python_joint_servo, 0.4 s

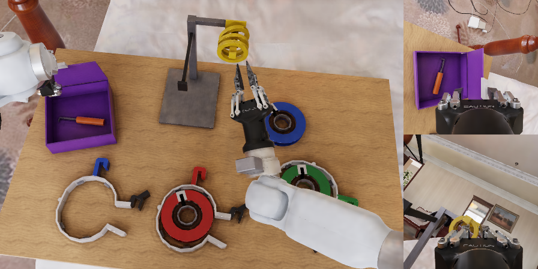R joints 14 57 -82 90 41 15 62, 686 -34 341, 91 32 28, 15 -85 50, 22. L joints -82 -45 124 -95 127 -41 -28, 610 379 320, 51 19 -84, 78 30 55, 50. Camera 151 -32 1072, 44 7 -90, 17 -99 0
right.servo_j([0.250, 0.991, -1.431, 1.570, 0.709, 0.260, 1.084])
right.gripper.move(0.022)
left.servo_j([-1.425, -0.785, 2.171, -1.665, 2.210, -0.721, -0.482])
left.gripper.move(0.050)

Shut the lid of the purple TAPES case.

right.gripper.move(0.023)
left.servo_j([-1.475, -0.718, 2.258, -1.939, 2.087, -0.803, -0.129])
left.gripper.move(0.043)
